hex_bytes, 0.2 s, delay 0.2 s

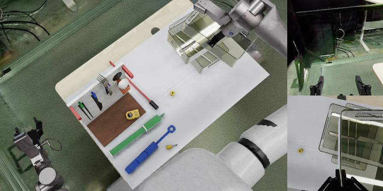R 256 961 526, -20 97 17, 65 0 76, 3. L -463 1087 224, -51 27 81, 85 3 53, 70. Camera 1206, 0 95 31, 100 0 0

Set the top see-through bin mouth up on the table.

71C7EE7B485B8156E3FFF800800800800800800000
